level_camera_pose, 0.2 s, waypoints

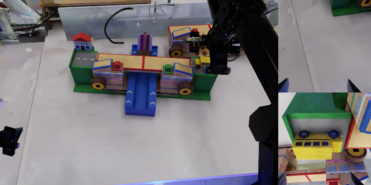R 226 540 523, 4 93 36, -100 2 7, 69. L -320 534 255, 17 71 69, 97 0 -24, 69. Camera 710, 1 83 56, 100 -1 0
R557635381504593536400502507069 L420633314517571569597500476069

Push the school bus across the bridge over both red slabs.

R556635381504593536400502507070 L420633314517571569597500476070
